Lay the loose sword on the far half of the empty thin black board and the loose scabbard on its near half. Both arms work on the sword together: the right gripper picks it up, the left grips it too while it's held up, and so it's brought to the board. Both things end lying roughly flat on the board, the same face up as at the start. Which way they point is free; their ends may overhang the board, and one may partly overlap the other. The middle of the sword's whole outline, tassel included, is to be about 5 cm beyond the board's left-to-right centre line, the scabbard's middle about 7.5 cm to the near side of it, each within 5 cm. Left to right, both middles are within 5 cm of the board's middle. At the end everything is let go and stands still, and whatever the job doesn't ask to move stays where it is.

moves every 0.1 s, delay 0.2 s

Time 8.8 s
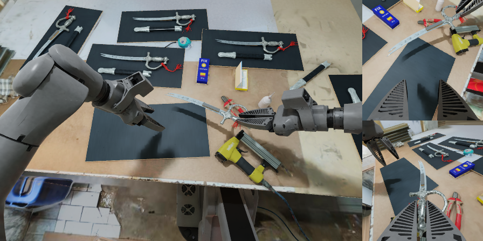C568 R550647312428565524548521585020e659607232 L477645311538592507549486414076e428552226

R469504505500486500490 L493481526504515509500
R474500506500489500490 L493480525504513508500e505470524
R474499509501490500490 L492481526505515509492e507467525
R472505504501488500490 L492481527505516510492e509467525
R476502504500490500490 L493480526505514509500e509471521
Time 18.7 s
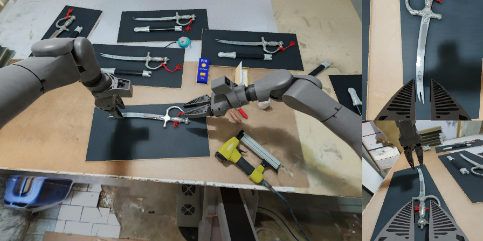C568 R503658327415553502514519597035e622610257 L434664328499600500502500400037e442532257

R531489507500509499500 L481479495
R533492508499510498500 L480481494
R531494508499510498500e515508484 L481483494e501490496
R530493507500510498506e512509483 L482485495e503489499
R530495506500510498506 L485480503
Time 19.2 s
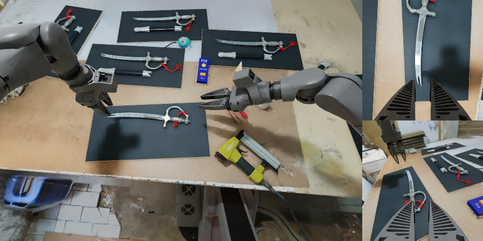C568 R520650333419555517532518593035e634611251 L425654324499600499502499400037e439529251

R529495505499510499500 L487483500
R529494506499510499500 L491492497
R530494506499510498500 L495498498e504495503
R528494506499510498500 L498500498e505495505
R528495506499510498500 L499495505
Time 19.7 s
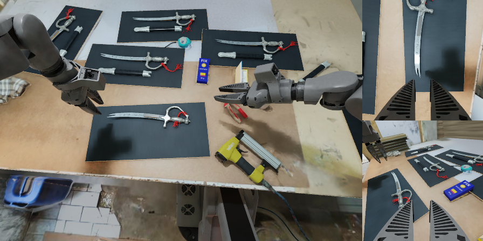C568 R536646339425558533550516585040e639614244 L419648323500600500503500400037e439525249

R529495506499511498500 L500497503
R528495506499511498500
R526496505499511499505
R527496507498511499505e502502495
R524498505498510499500e504499498
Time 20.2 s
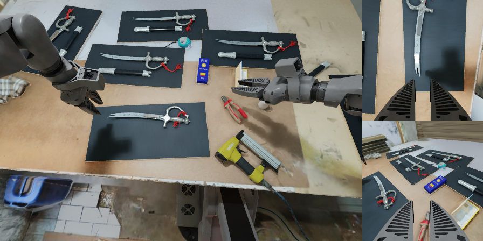C568 R553642345437561548568513572041e640616240 L419647324499600501502501400037e440524250

R529496510499512497500
R529497509498513498500
R520497505498510499500e491504500
R519499505498510499500e500500501
R529498511498514498500
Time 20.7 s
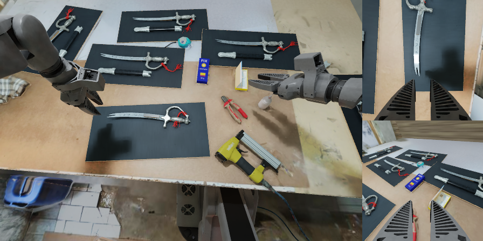C568 R569640350452564560583512554044e637618239 L419648324499600500502500400037e440524250

R524496511499511499500
R521498509499511499506e497499503
R528498511498514499506e495499504
R521498510498511499500
R520498511498511500500
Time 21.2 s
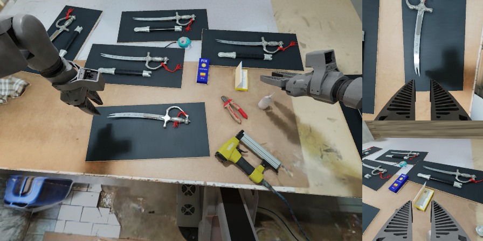C568 R584640355469568567594510534048e636618240 L419648324499600500502500400037e440524250

R525498512498514500500e527486505
R517497509498510500500e546478503
R533496514499513498500
R538497517498517498500
R538490518500514498500e558435513
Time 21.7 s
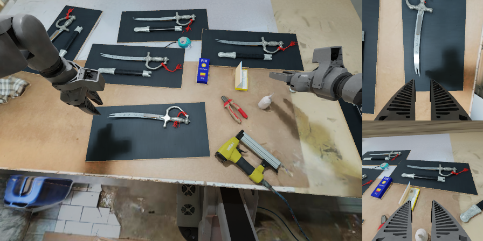C568 R593642358482572567598511515050e645612241 L419648324499600500502500400037e440524250

R547482524501517498500e544428517
R544484524500519498500
R532477524502514499500e517442518
R537474527502517500505e510440520
R539477528501519500505
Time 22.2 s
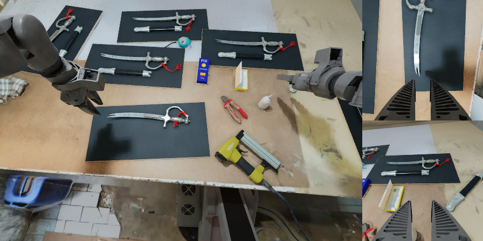C568 R605648359499577564599507493050e666585247 L419648324499600500502500400037e440524250

R524473526503513500500
R519474526504512500500
R526496517499515501500
R518490518500511501500
R519496515500511501500e490483514
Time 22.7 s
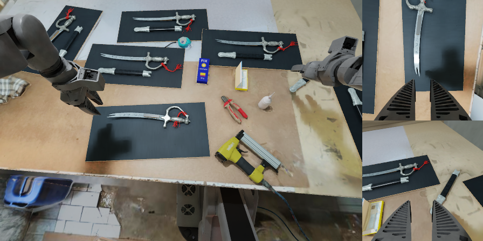C568 R621647366517579559594505467054e667565255 L419648324499600500502500400037e440524250

R526507512498515501500e486485516
R519500514499511500500
R517504513499510500505
R525515510497514501505
R521516507498512501500e485497513
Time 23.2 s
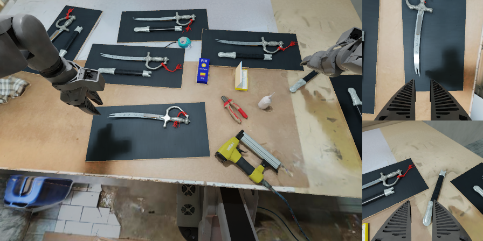C568 R633648372528580553585505448055e662558262 L419648324499600500502500400037e440524250

R518516506498510501500e486497512
R515510511499509501500
R515512510499509501500
R510514504499507501500
R507512502499505501500e490499507
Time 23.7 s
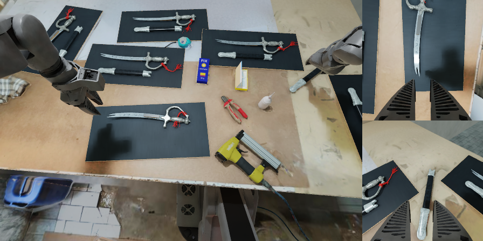C568 R644655376536583543573504432058e655559268 L419648324499600500502500400037e440524250

R506511502499504501500e491497506
R505502507500503500500
R504502505500503501500
R503506501
R502506501500502501500
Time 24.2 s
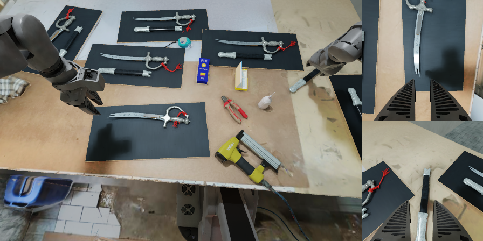C568 R648660377539584539567503426058e651560271 L419648324499600500502500400037e440524250

R501505501
R501505501500502501500
R502505501500502501500
R501504500
R499502500
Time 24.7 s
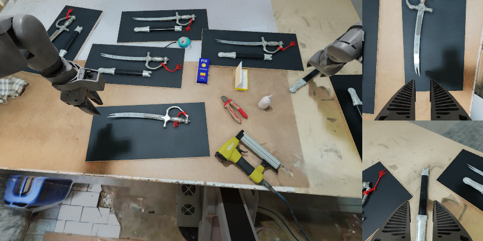C568 R650662378540584537565503424058e650562271 L419648324499600500502500400037e440524250

R498501500
R498501500
R498501500
R498501500
hold
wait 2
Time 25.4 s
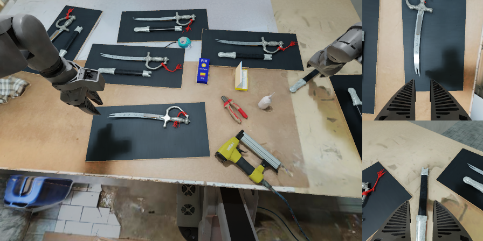C568 R650663378539584537565503424058e648563272 L419648324499600500502500400037e440524250

hold
R503513502499502499493
R507527505498504499493
R506532504498504499489
R505529502498503498494
R503522501498502499490
R502517501499502499493
R501510501499501499492e489516499
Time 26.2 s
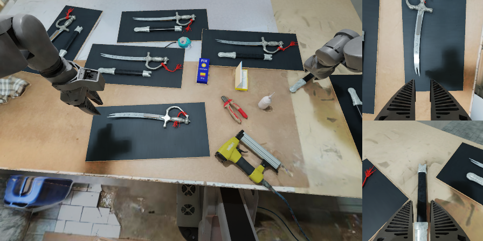C568 R653674380543584533560501420041e640572274 L419648324499600500502500400037e440524250

R499506499e495511498
R503504497499500499467
R504501498500500499469
R503500499500500499477
R503500499500500500477
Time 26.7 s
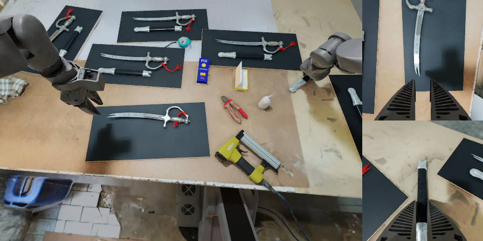C568 R653678381543585531559500419023e635577274 L419648324499600500502500400037e440524250

R503500499500500500477
R502489499500498499490
R501478498500497499490
R501460499501494499490
R502450499501492499490
